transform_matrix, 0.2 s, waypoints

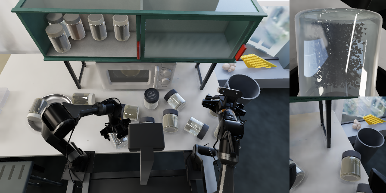R 184 -352 297, 81 -27 -52, -32 -95 -1, 98. L 126 121 33, -21 3 -98, -51 85 13, 90. Camera -197 -5 918, 54 -3 -84, -1 -100 2
right matrix: 0.493 -0.316 0.811 0.184 -0.169 -0.949 -0.267 -0.352 0.854 -0.005 -0.521 0.297; gripper: 0.098
left matrix: -0.837 -0.507 -0.205 0.126 -0.523 0.852 0.027 0.121 0.161 0.129 -0.978 0.033; gripper: 0.090

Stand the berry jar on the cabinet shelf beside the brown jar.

right matrix: 0.498 -0.316 0.807 0.184 -0.175 -0.949 -0.264 -0.352 0.849 -0.010 -0.528 0.297; gripper: 0.099
left matrix: -0.843 -0.498 -0.203 0.127 -0.513 0.858 0.025 0.120 0.162 0.125 -0.979 0.033; gripper: 0.051
